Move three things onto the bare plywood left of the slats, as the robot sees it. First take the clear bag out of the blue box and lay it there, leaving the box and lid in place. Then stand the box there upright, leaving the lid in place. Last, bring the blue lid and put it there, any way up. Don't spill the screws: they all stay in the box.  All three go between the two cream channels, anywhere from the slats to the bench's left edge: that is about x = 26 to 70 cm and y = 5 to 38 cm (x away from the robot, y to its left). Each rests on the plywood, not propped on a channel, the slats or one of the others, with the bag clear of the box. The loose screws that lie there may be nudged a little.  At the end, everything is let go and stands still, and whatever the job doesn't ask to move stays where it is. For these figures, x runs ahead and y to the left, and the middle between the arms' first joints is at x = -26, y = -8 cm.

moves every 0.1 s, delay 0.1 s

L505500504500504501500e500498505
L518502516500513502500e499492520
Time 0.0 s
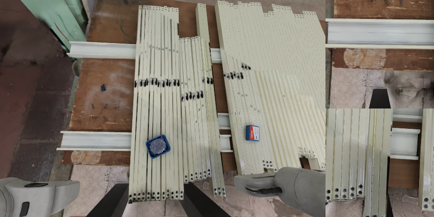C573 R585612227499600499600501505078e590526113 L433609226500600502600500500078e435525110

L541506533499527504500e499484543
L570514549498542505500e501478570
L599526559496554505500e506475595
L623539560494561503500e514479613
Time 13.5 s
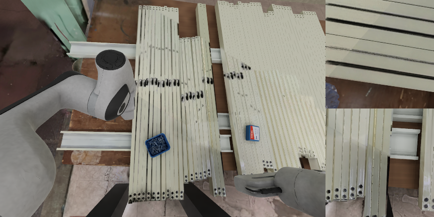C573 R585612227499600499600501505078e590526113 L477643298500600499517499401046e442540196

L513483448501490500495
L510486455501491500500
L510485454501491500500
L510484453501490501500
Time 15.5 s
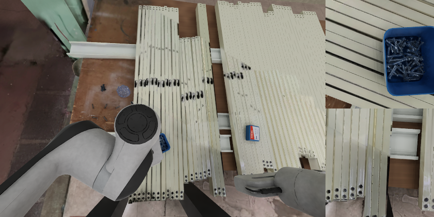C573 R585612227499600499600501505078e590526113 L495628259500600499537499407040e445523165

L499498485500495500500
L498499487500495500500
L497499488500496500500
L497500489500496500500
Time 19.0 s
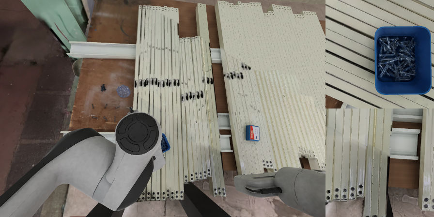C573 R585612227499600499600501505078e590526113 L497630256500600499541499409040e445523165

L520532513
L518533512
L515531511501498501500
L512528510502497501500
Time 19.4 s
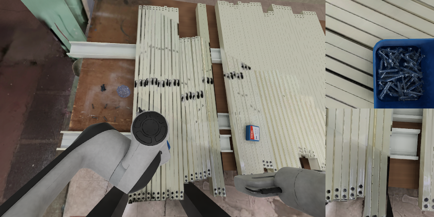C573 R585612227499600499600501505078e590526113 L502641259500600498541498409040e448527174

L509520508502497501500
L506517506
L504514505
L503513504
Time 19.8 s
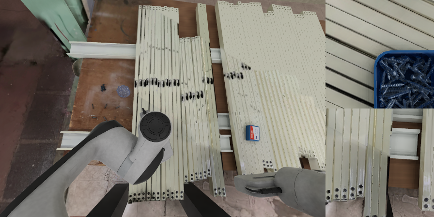C573 R585612227499600499600501505078e590526113 L504646260500600498542498409040e449529179

L502511504
L502510503
L502509503
L501509503
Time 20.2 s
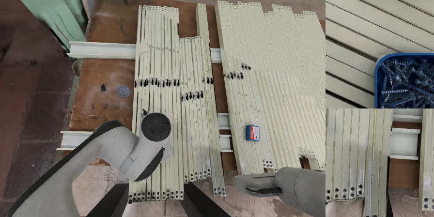C573 R585612227499600499600501505078e590526113 L505650261500600498542498409040e450531181

L501508503
L501508503
L501505503502499501460
L501503503502499501460
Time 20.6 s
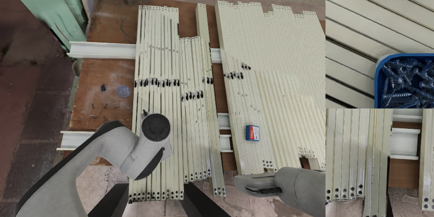C573 R585612227499600499600501505078e590526113 L505652261500600498542498409024e450531183

L501501502502499501475
L501500502
L501500502
L501500502
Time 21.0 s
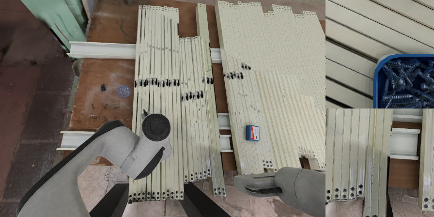C573 R585612227499600499600501505078e590526113 L505652261500600498542498409003e450532183

L501500502
hold
hold
hold
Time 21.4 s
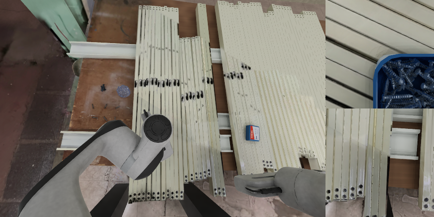C573 R585612227499600499600501505078e590526113 L505652261499600499542500409003e451532183

hold
L499489501
L497479502
L491469506500497500497
L484461508500494500497
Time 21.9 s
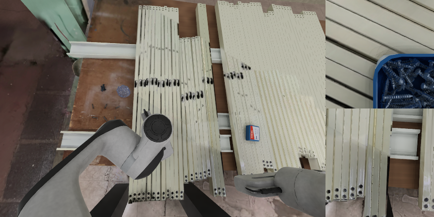C573 R585612227499600499600501505078e590526113 L505651263500600500543501410003e450531182

R506504504 L471462512499491500497
R513508508500502500500 L462467515498488500497
R513508508 L467475510498490500497
R519511513500503500500 L465483510497489499497
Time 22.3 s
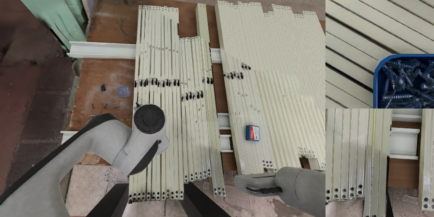C573 R586613228498600498600502503078e590526114 L497644269499600502551502414003e448530181

R522514516 L465487511497488499497
R525516519501502499500 L462489514497487499497
R521513517 L470489510497490499497
R524514519500502499500 L470489512497489499497
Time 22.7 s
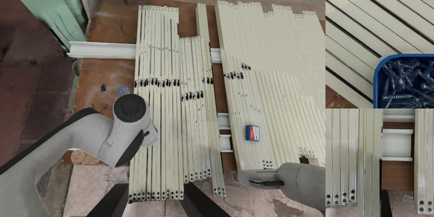C573 R591616231498600499600502499078e590524119 L484643275499600502561503421003e445530181

R527515522500502499500 L469490514497488499497
R532518524501503499500 L465491517497487498497
R527516521 L473493514497490498497
R528517522500502499500 L471494515497489498497
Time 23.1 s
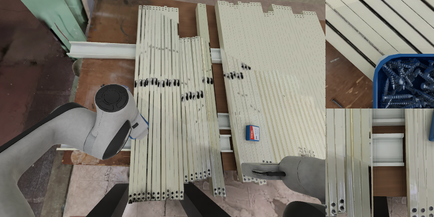C573 R598620234498600499600502496078e590522125 L475642280498600503569503428003e443530183

R529518523500502499500 L470494517496488498497
R532519525500502499500 L466494520496487498497
R527516521 L474493516497490498497
R528517522500502499500 L472493517497489498497
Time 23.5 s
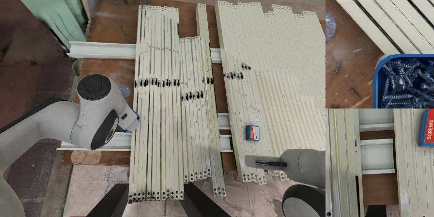C573 R605624239498600499600502492078e590520134 L464643287498600502577503437003e441532186

R530518523500502498500 L471494518497488497497
R533520525501503498500 L467493520497487497497
R528517520 L474493516497489497497
R529518521500501499500 L473493517497489497497
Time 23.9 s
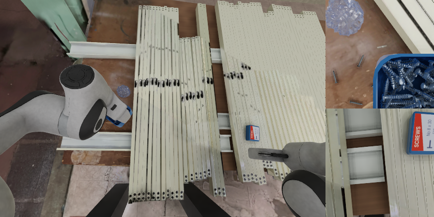C573 R612628244499600500599501488078e592519143 L454643293497600502584503446003e439534189

R530519522500502499500 L472493519497488497497
R533520524500502498500 L468493522497487497497
R528517521 L475493517497490497497
R526517520500501499500 L473494518497489497497
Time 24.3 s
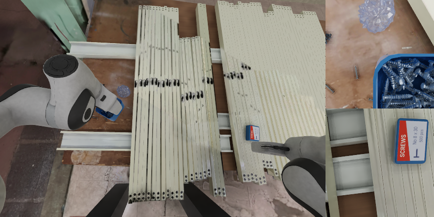C573 R618632248499600499599501485078e593519150 L445643298497600502589503455003e437536192

R525516519501501499500 L471494519497488497497
R526516520501502499500 L467493523497487496497
R521514516 L475493518498490496497
R518513515 L473494520498489496497
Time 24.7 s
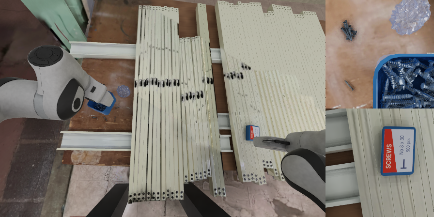C573 R625636252500600499598499482078e594520158 L434643304497600501594503466003e434539196

R516512514501501500500 L472496520498488496497
R516511514 L468496523498487496497
R513509512 L476496519498490496497
R513509511 L474499520498489496497
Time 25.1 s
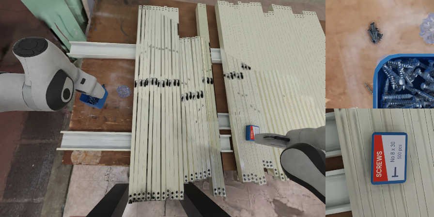C573 R627637254501600499598499481078e595520162 L425644310497600502597504476003e432543200

R512508511501501501500 L473503521498488496497
R511508511 L471505523498487496497
R510507509 L469511524498486496497
R508506508 L469516524498486495497
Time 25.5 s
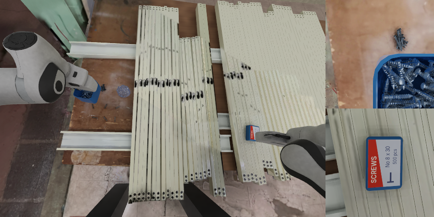C573 R629639255500600498598500480078e596521164 L416647315496600501599504488003e430549205

R506505506 L474516521498488495497
R505504506 L478522519498490495497
R505504505 L482526518499491495497
R505504505 L486524516499493495497
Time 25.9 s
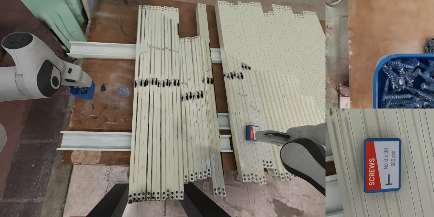C573 R630639256500600498598500480078e596521165 L407656320496600500600504499003e427557211

R505504504 L490524513499495496497
R503503503 L493520511500497496497
R501502502 L496516510500498496497
L497511509501498496497
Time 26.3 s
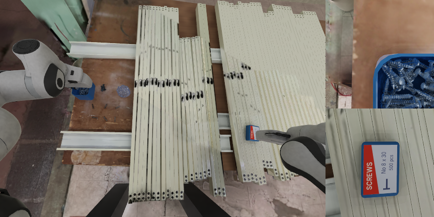C573 R631640257500600499598500480078e596522166 L404666322496600498600504501003e426565215

L498507508501498496497
L498504507501498495497
L498502506501498495497
L498501505502499495497
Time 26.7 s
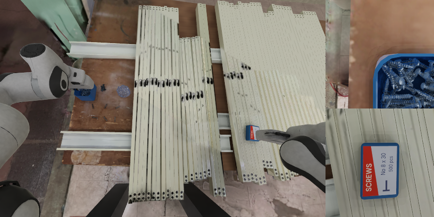C573 R631640257500600499598500480078e596522167 L404670323496600498600504502003e425569217

L499499505502499496497
L500499504501499496497
L500502503501499496497
L500503503501499496497
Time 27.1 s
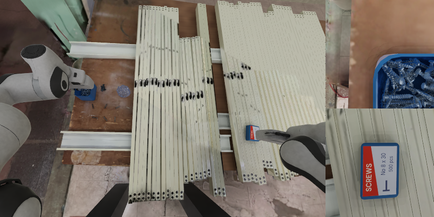C573 R631640257500600499598500480078e596522167 L403671323496600499600504502003e425570217

L500503503501499496497
L500503503501499496497
L501503503501499496497
L501502503501499496497
L501502502501499496497
L501502502501500496497
L501501502501501497497
hold
